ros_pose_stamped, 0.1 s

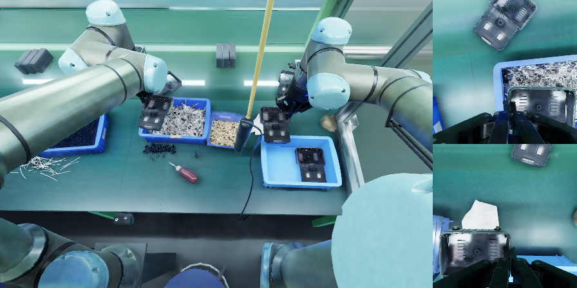R 486 -240 133, -1 0 -100, -1 -100 0, 3. L 543 266 137, -1 0 -100, -17 -99 0, 3. Camera 65 -3 753, 44 1 -90, 2 -100 -1
right_pose: {position: {x: 0.4864, y: -0.2399, z: 0.1328}, orientation: {x: -1.000, y: 0.004, z: 0.005, w: 0.002}}
right_gripper: {position: 0.0032}
left_pose: {position: {x: 0.5427, y: 0.2656, z: 0.1371}, orientation: {x: 0.996, y: -0.084, z: -0.003, w: 0.001}}
left_gripper: {position: 0.0031}

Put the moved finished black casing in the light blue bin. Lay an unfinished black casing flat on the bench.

right_pose: {position: {x: 0.4176, y: -0.2575, z: 0.1303}, orientation: {x: -1.000, y: 0.006, z: 0.002, w: 0.002}}
right_gripper: {position: 0.0005}
left_pose: {position: {x: 0.4796, y: 0.3126, z: 0.1381}, orientation: {x: 0.999, y: -0.054, z: 0.000, w: -0.001}}
left_gripper: {position: 0.0000}
